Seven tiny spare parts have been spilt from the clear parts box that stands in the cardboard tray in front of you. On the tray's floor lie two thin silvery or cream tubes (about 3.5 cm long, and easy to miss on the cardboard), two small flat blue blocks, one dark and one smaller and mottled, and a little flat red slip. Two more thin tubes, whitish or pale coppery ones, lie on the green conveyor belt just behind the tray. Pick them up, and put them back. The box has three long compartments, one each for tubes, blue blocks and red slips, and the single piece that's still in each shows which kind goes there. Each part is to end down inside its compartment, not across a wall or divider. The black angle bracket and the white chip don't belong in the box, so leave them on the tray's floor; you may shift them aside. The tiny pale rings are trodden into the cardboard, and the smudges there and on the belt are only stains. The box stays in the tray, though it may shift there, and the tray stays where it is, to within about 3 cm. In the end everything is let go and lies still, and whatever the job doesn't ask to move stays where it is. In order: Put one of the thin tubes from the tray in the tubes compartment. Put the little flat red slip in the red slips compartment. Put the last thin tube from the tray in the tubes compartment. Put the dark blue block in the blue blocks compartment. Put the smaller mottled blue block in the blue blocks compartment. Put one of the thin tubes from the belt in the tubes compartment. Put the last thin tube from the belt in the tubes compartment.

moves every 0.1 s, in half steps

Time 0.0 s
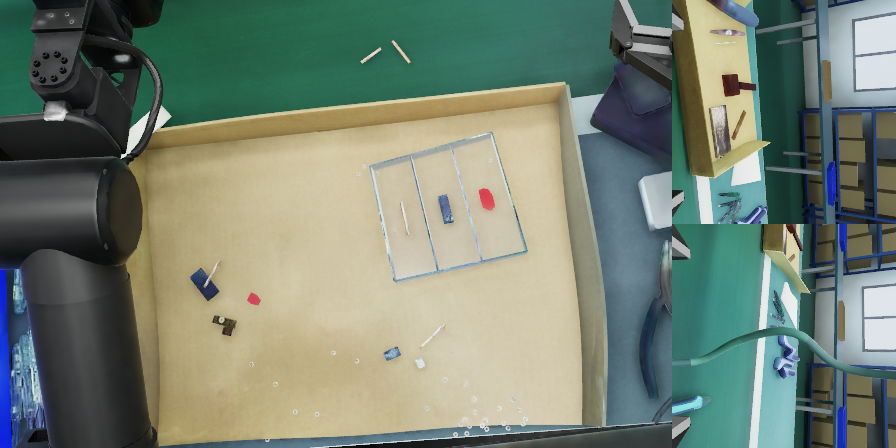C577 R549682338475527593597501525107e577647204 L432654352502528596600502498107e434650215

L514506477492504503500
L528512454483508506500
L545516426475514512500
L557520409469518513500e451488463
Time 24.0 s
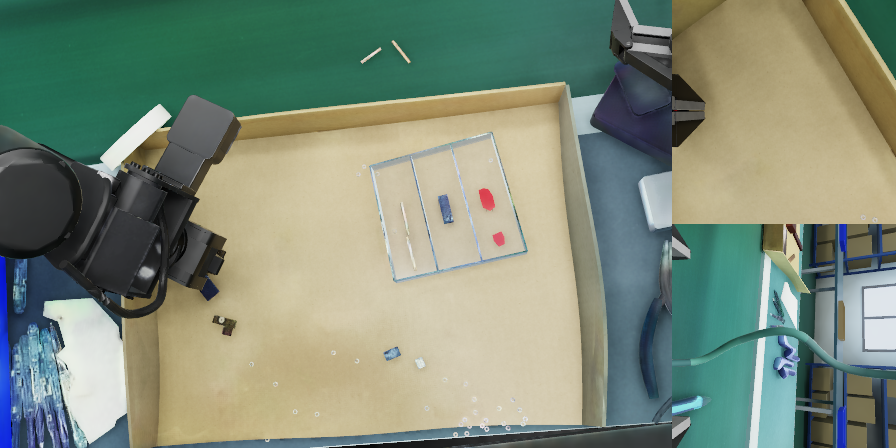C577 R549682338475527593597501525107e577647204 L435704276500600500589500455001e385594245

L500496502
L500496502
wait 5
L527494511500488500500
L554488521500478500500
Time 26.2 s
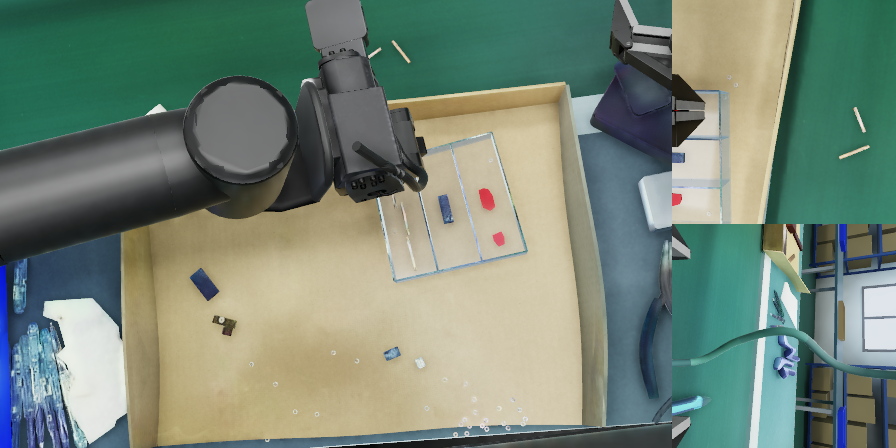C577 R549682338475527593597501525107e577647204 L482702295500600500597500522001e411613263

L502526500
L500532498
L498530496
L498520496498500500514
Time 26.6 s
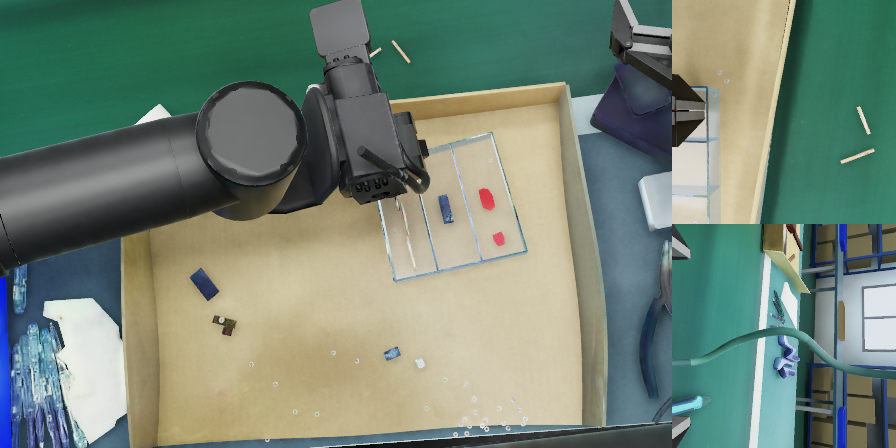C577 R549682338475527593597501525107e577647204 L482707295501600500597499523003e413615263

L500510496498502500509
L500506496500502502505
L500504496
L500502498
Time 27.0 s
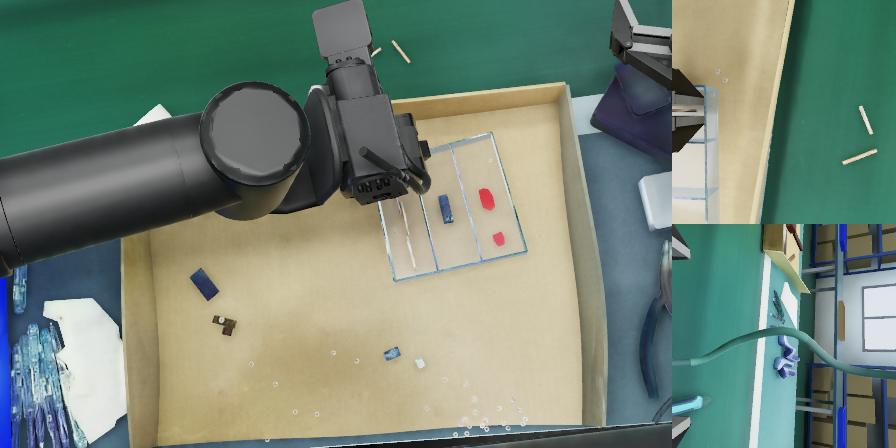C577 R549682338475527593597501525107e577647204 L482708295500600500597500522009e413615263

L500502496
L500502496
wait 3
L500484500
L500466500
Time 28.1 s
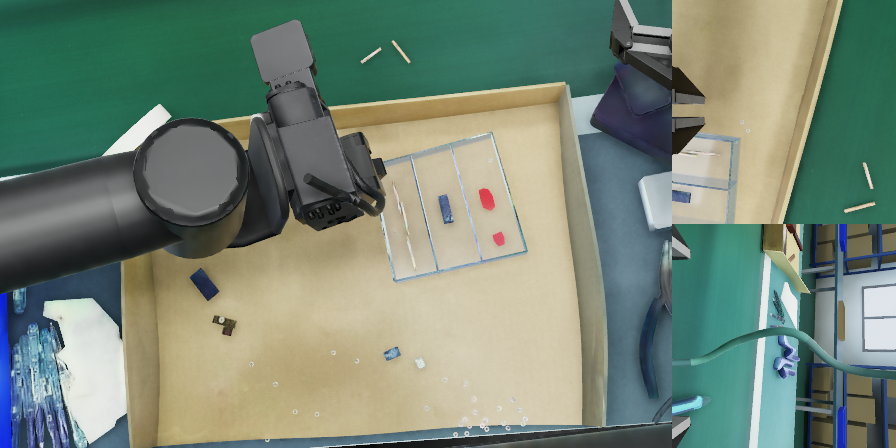C577 R549682338475527593597501525107e577647204 L470702288500600500594500534013e400611254

L400498434500472500518
L400500434500474500514
L402502432498474500510
L400502434498474500500
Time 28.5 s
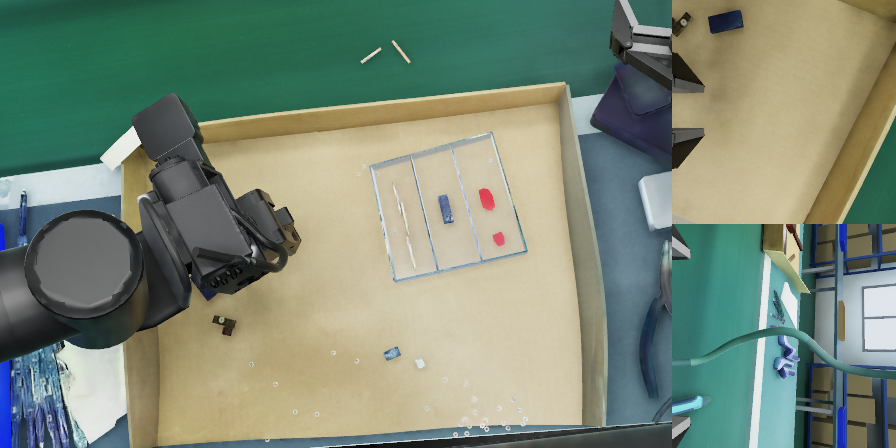C577 R549682338475527593597501525107e577647204 L450702275500600500586499551029e386605237

L411502441498478500500
L421504446498480500500e467468425
L445508463500484500500e479482446
L462510476500490502500
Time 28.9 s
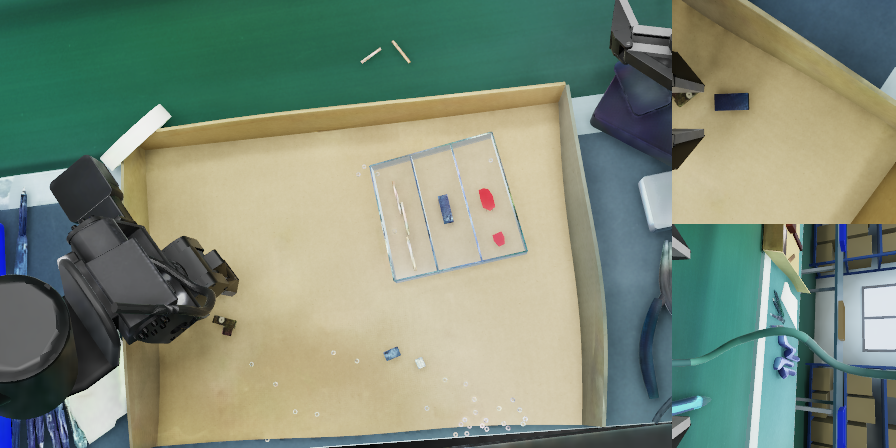C577 R549682338475527593597501525107e577647204 L436703265500600499579500562029e380599224

L485504493
L494500499
hold
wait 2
L489514513500498498500
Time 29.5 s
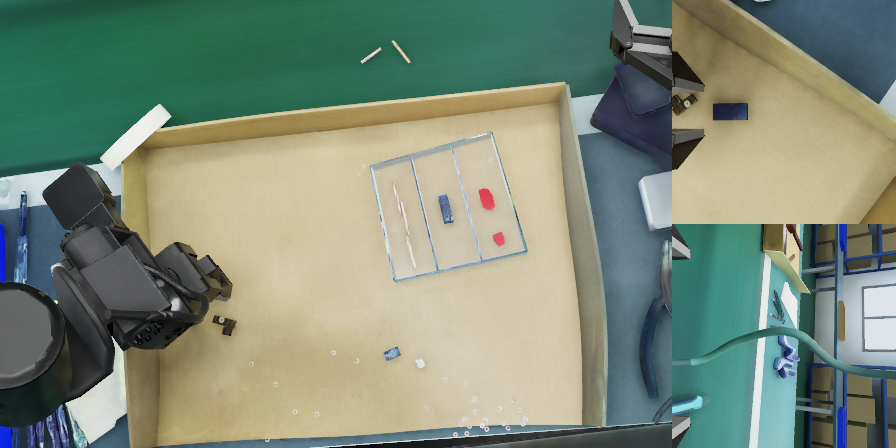C577 R549682338475527593597501525107e577647204 L434704265500600499578500563029e379599223

L482528524500496498500
L480534524502494502500
L486532521
L493524509
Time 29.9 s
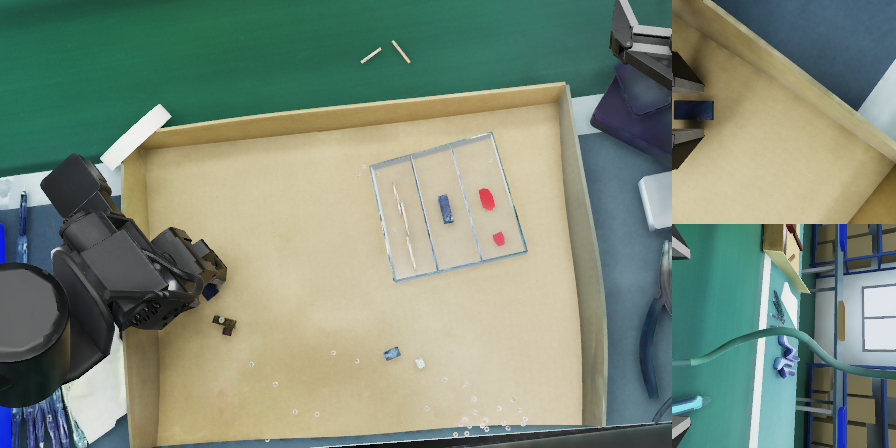C577 R549682338475527593597501525107e577647204 L431710269500600501576499565029e380601225

L496514500
L500506496498500500492
L500504496498500500492
L500502498498500500486
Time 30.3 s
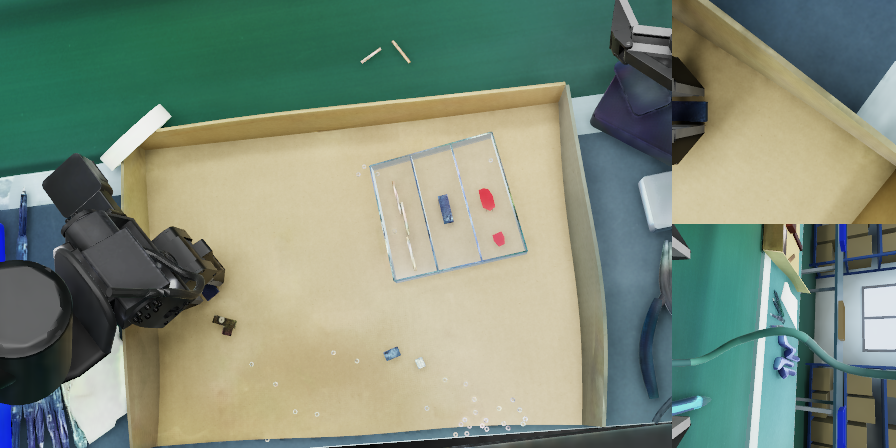C577 R549682338475527593597501525107e577647204 L431711269500600500576500565021e381602226

L500502498500500500490
L500502500500500500494
hold
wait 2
L502500498500500500493
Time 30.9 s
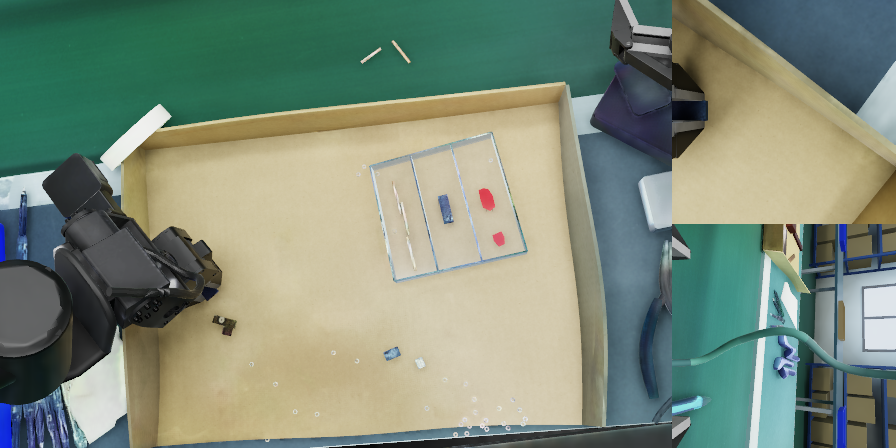C577 R549682338475527593597501525107e577647204 L431711269500600500576500565016e381602226

L502500498500500500493
L500494498500500500494
L500490498
L500476500
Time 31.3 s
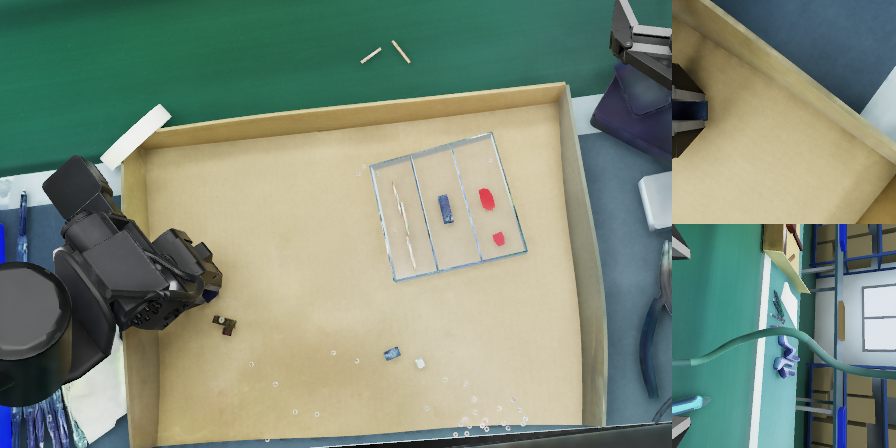C577 R549682338475527593597501525107e577647204 L431710268500600500576500565015e380601225

L500466504
L499464508
L497466508
L497478506
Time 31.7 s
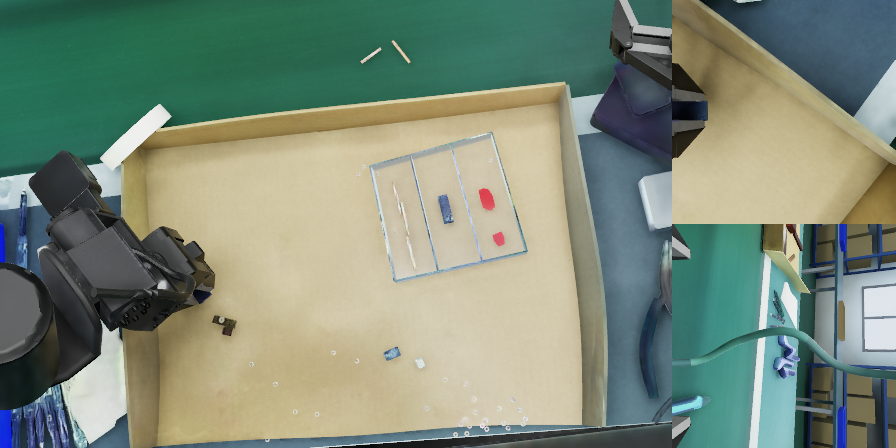C577 R549682338475527593597501525107e577647204 L431704268500600499576500565015e379599223

L499490508
L499496506
L499496506
L499496506
L499496506
L498498504
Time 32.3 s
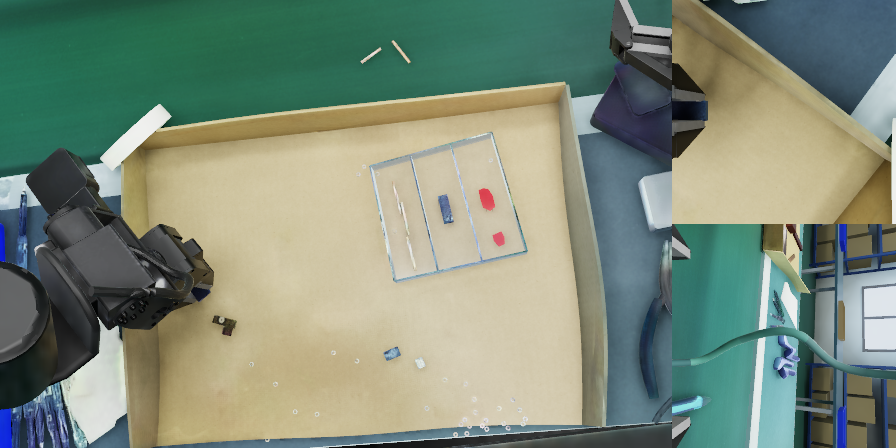C577 R549682338475527593597501525107e577647204 L431704269500600500576500565015e379598223

L498498504
hold
hold
hold
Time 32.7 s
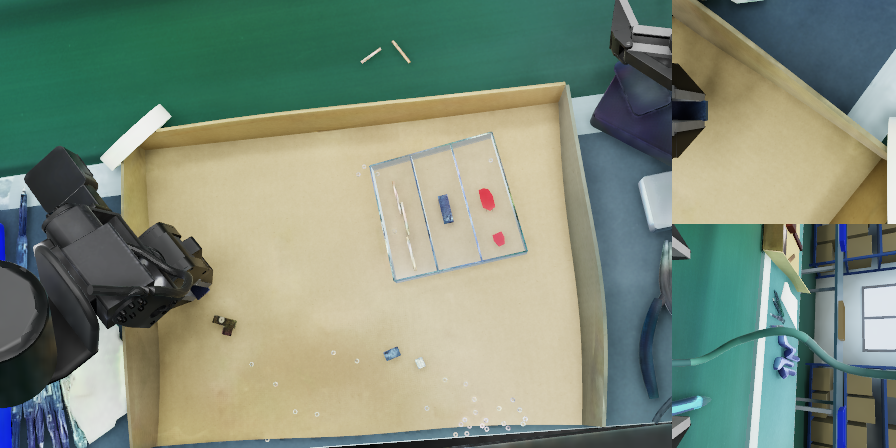C577 R549682338475527593597501525107e577647204 L431703269500600500576500565015e379599224

hold
L524494502500504500490
L548490507500510500490
L587490512500518498490
L609494516500522498490
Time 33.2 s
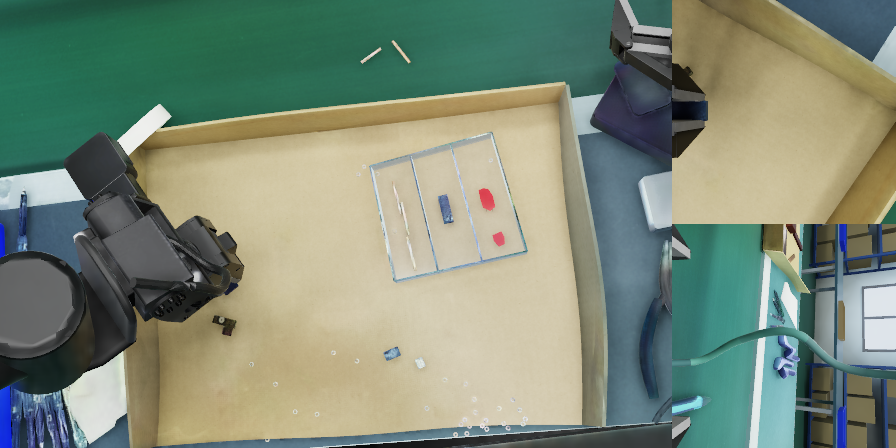C577 R549682338475527593597501525107e577647204 L442702271499600500581501558015e383603229

L625496516500524498490
L623500516500524498490
L623502514500526498490
L619502515500524500490e573556559
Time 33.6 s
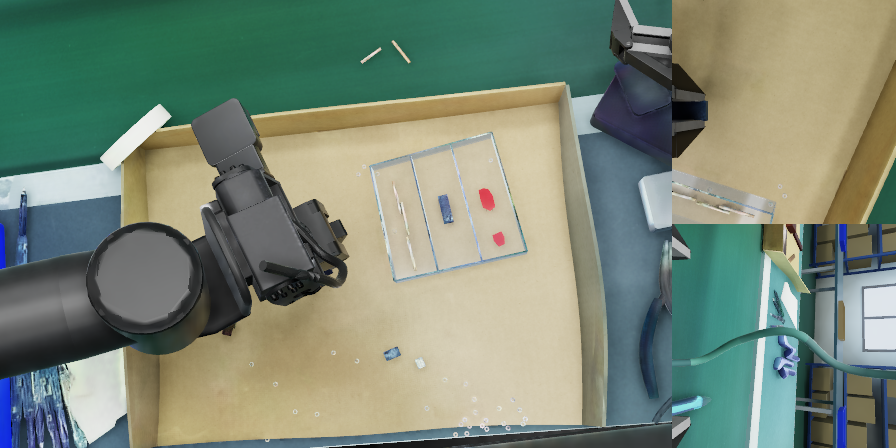C577 R549682338475527593597501525107e577647204 L467701274500600500590500543015e395614244

L619500515500524500490e581552558
L621502516500524498490
L607502514500522498490
L593502513500518500490
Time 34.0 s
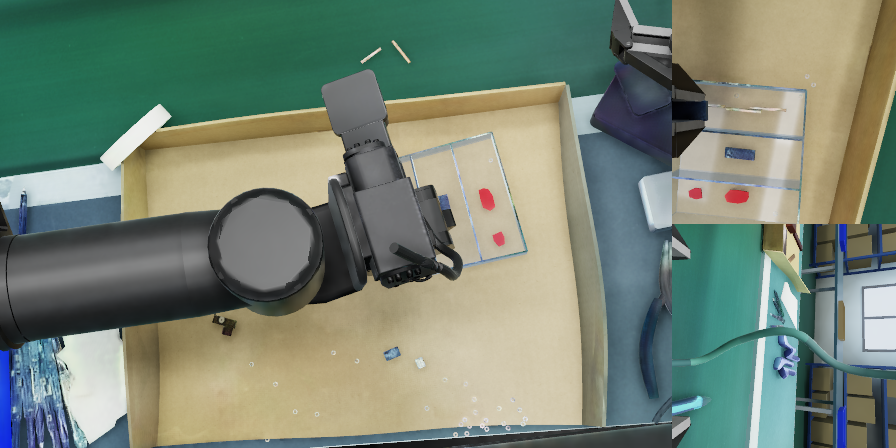C577 R549682338475527593597501525107e577647204 L490701278500600500596500528015e410622255

L566504508500514500490
L546506504500510500490
L520506500e520492522
L506502497e507490515
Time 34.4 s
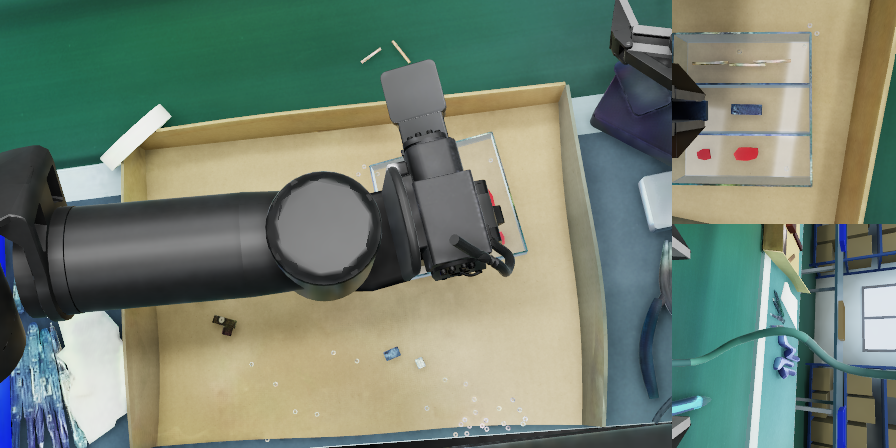C577 R549682338475527593597501525107e577647204 L498702279500600500597500523015e418623260

hold
hold
hold
hold
hold
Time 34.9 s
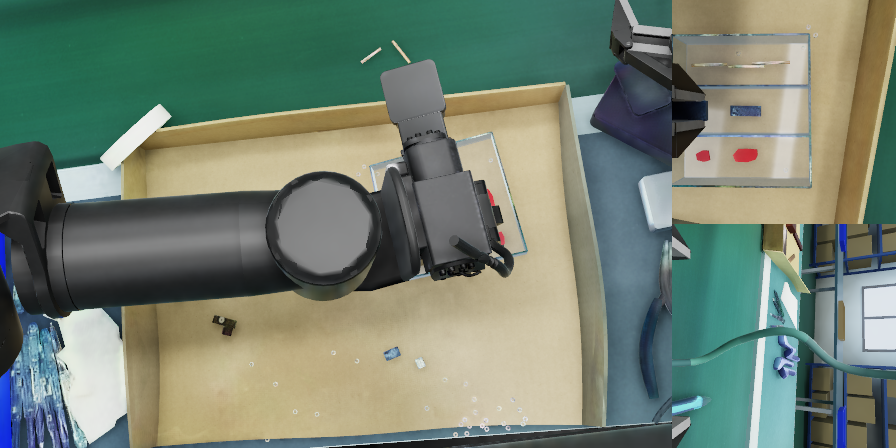C577 R549682338475527593597501525107e577647204 L498702279500600500597500522015e418623260

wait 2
L500514500
L500528498500498500490
L500524498500498500514
L500512496498500500507
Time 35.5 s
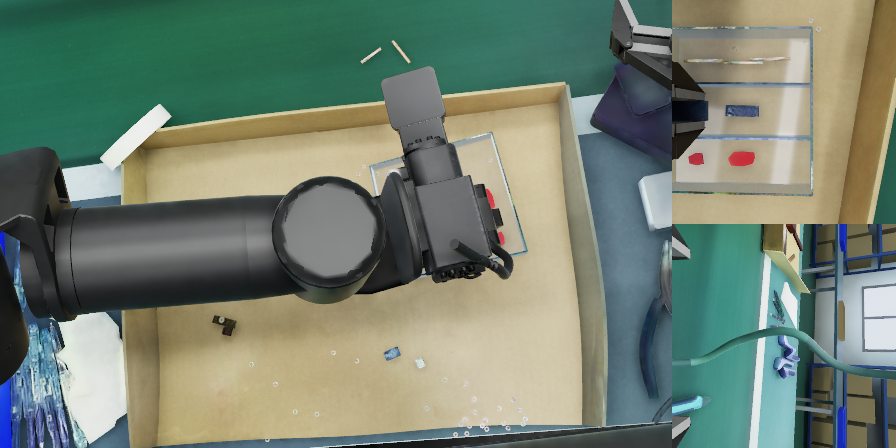C577 R549682338475527593597501525107e577647204 L498706278501600500597500523020e419623260

Le503490512
Le503490512
hold
hold
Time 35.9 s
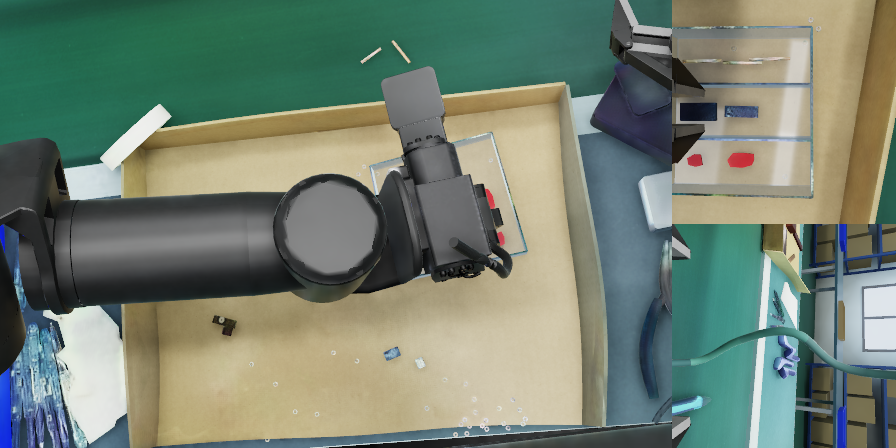C577 R549682338475527593597501525107e577647204 L498706278500600499597500523022e419622261

hold
L502488500
L500480500
L491478491502518500500
L480482478502536500500
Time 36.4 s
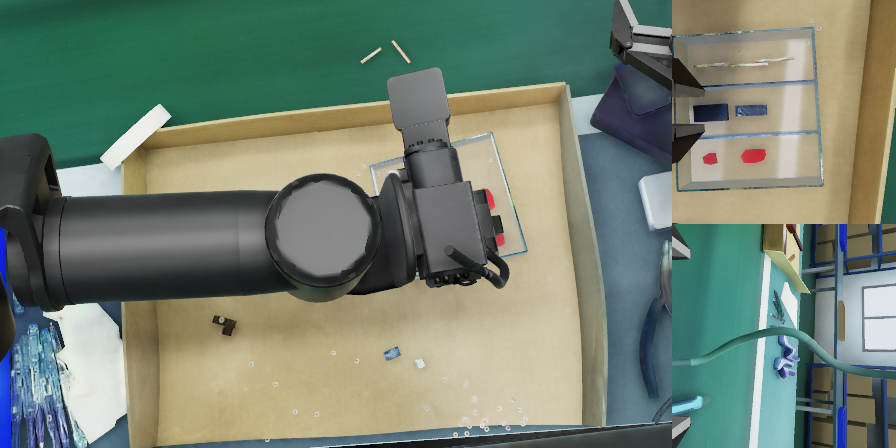C577 R549682338475527593597501525107e577647204 L497703276501600500599499513022e417620262

L469490465500550500500e474456520
L464494458500560500500e476452520
L460496458502564502500
L462498456502564502500
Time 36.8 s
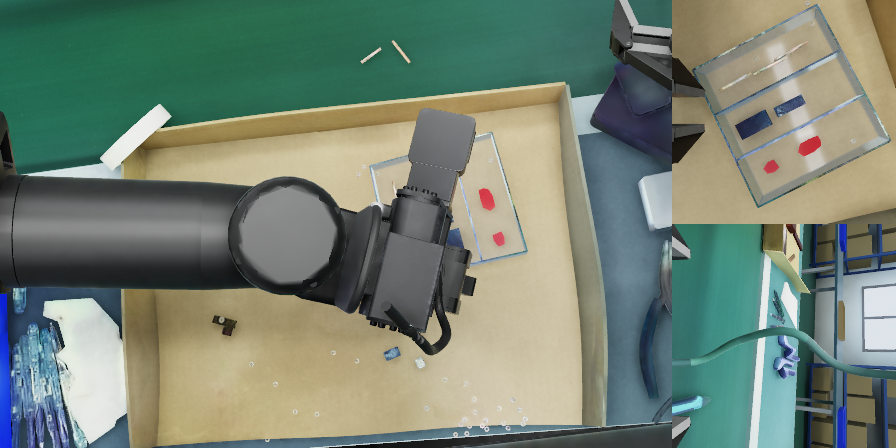C577 R549682338475527593597501525107e577647204 L491701267501600500595499469022e413612265

L462500454500564502500
L462500456500564502500
L462502456502564502500
L464502454502564500500e495486506
